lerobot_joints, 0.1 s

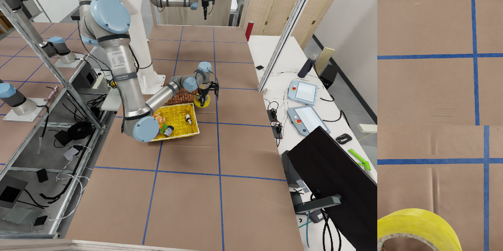R joints 46 -73 109 -91 119 54, 468 -336 133, 0 0 -100, -1 -100 0, 21. L joints -92 -86 -92 -99 -132 -3, 489 865 227, 9 6 -99, -2 -100 -7, 87. Camera 419 -1138 999, -4 57 -82, 100 6 0
{"right_j1.pos": 45.9, "right_j2.pos": -73.4, "right_j3.pos": 108.8, "right_j4.pos": -90.7, "right_j5.pos": 119.2, "right_j6.pos": 54.5, "right_grip.pos": 24, "left_j1.pos": -91.9, "left_j2.pos": -86.1, "left_j3.pos": -92.3, "left_j4.pos": -98.5, "left_j5.pos": -132.0, "left_j6.pos": -3.1, "left_grip.pos": 99}

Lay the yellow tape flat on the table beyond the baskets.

{"right_j1.pos": 50.1, "right_j2.pos": -56.5, "right_j3.pos": 90.4, "right_j4.pos": -91.1, "right_j5.pos": 121.6, "right_j6.pos": 50.6, "right_grip.pos": 0, "left_j1.pos": -91.9, "left_j2.pos": -86.1, "left_j3.pos": -92.3, "left_j4.pos": -98.5, "left_j5.pos": -132.0, "left_j6.pos": -3.1, "left_grip.pos": 99}
